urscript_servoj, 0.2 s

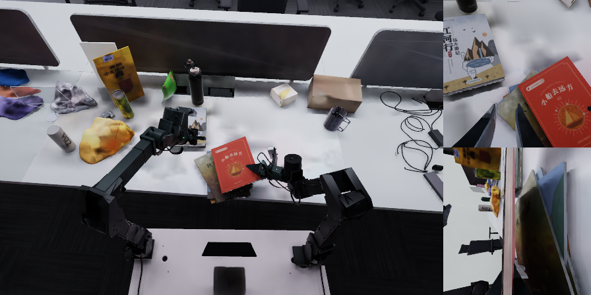R joints 16 98 28 43 -47 59, 314 -77 87, 37 88 -31, 4 -34 -94, 4. L joints -22 85 72 -33 5 -10, 383 147 206, 61 -33 -72, -27 -94 20, 22. Camera -166 26 978, 54 1 -84, 3 -100 1
servoj([0.2751, 1.7088, 0.4878, 0.7567, -0.8223, 1.0367]) # right
rq_move(245) # right
servoj([-0.3828, 1.4779, 1.2569, -0.5818, 0.0788, -0.1818]) # left
rq_move(190) # left

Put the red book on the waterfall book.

servoj([0.2767, 1.6774, 0.4973, 0.7212, -0.8236, 1.0366]) # right
rq_move(253) # right
servoj([-0.3402, 1.4857, 1.3089, -0.6198, 0.1113, -0.1278]) # left
rq_move(192) # left
